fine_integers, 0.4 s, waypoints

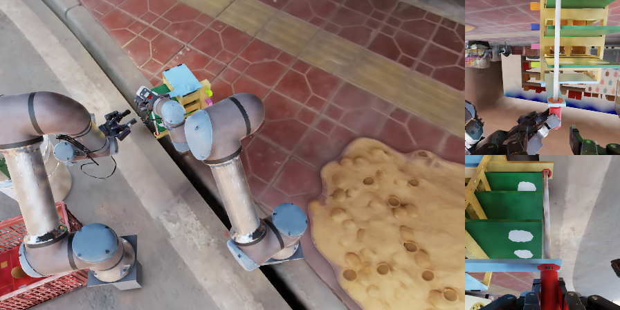R 624 147 461, 74 35 -58, -43 90 0, 22. L 569 232 427, 43 -87 25, 90 45 0, 52. Camera -335 -2 1546, 51 -13 -85, -14 -99 6
62402,14710,46058,-4828,21423,2549,2226,56906,23179,42716,7300,11728,-9350,5231

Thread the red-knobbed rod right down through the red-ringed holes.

62394,14780,45431,-4819,21408,2560,4,56914,23184,42714,7298,11730,-9349,5219
